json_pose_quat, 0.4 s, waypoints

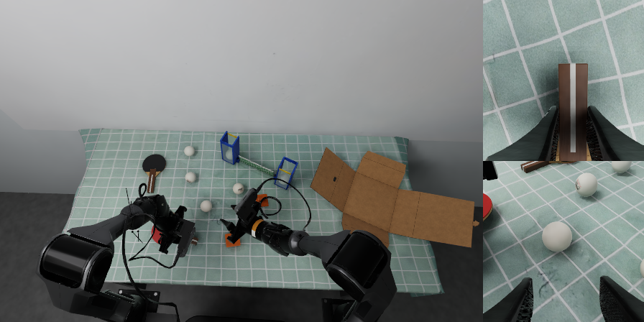R 273 41 73, 46 69 -56, 83 -56 -1, 50. L 210 185 33, -8 -27 -96, -96 29 0, 22. Camera -7 -4 911, 50 1 -87, 3 -100 0
{"right": {"position": [0.273, 0.041, 0.073], "rotation": [0.224, -0.781, -0.414, -0.410], "gripper": 0.050}, "left": {"position": [0.210, 0.185, 0.033], "rotation": [0.111, 0.591, -0.794, 0.085], "gripper": 0.022}}

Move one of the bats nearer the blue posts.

{"right": {"position": [0.273, 0.040, 0.073], "rotation": [0.224, -0.781, -0.413, -0.410]}, "left": {"position": [0.209, 0.187, 0.018], "rotation": [0.111, 0.593, -0.793, 0.082], "gripper": 0.000}}
